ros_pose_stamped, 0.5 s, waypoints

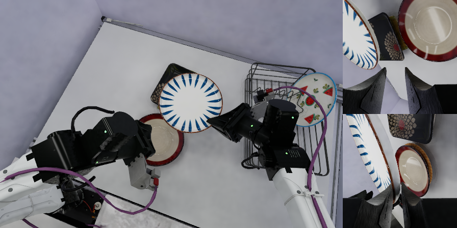R 370 -63 189, 40 73 -55, -15 -55 -83, 11. L 263 111 214, 41 -47 -78, -65 45 -61, 29. Camera 155 -5 774, 31 11 -94, 33 -94 0
right_pose: {position: {x: 0.3696, y: -0.0628, z: 0.1887}, orientation: {x: -0.867, y: 0.161, z: -0.149, w: 0.448}}
right_gripper: {position: 0.0106}
left_pose: {position: {x: 0.2626, y: 0.1111, z: 0.2135}, orientation: {x: -0.414, y: 0.848, z: -0.318, w: 0.089}}
left_gripper: {position: 0.0295}

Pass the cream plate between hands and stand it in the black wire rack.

right_pose: {position: {x: 0.4319, y: -0.1041, z: 0.2156}, orientation: {x: -0.890, y: 0.136, z: -0.274, w: 0.337}}
right_gripper: {position: 0.0000}
left_pose: {position: {x: 0.2480, y: 0.1331, z: 0.1860}, orientation: {x: -0.582, y: 0.754, z: -0.304, w: -0.004}}
left_gripper: {position: 0.0304}
